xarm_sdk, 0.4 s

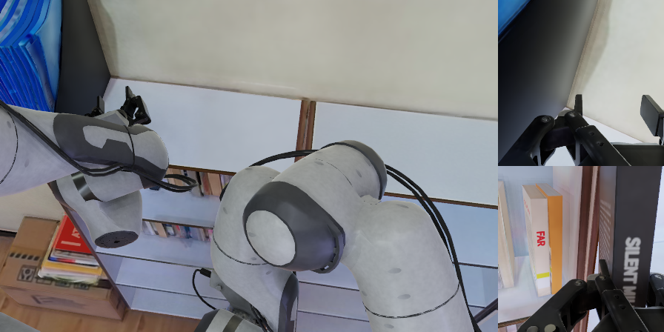R 348 -78 178, 93 -33 -16, -31 -95 9, 28. L 530 303 432, 94 32 -9, 33 -91 26, 59. Camera -102 -70 1210, 54 8 -84, 15 -99 0
right.set_servo_cartesian([348.1, -78.4, 178.3, 152.6, -79.3, 8.6])
right.set_gripper_position(276)
left.set_servo_cartesian([529.7, 303.1, 431.8, 109.8, -74.2, 89.6])
left.set_gripper_position(577)

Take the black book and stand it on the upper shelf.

right.set_servo_cartesian([345.7, -30.1, 151.8, 158.5, -85.9, 13.9])
right.set_gripper_position(1)
left.set_servo_cartesian([531.4, 302.5, 430.8, 109.2, -74.1, 90.2])
left.set_gripper_position(570)
